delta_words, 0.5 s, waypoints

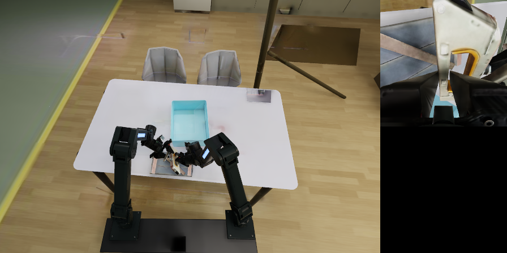R -75 1114 482, -70 68 22, -67 -73 10, 14. L -115 1084 508, 66 75 -10, -74 62 -27, 42. Camera 1216, 0 84 54, 100 0 0

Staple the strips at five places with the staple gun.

R right 0 tipleft 1 close 14 L right 8 down 12 near 2 tipaway 0 open 1
